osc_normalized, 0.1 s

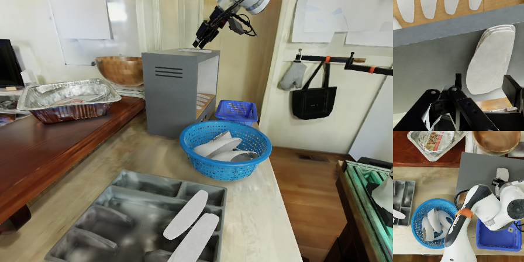R 768 -246 366, 61 5 -79, 6 99 11, 52. Camera 403 608 401, 35 -83 -44, -92 -40 4

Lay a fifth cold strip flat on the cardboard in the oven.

[0.001, 0.000, -0.011, 0.000, 0.000, 0.000, -0.21]
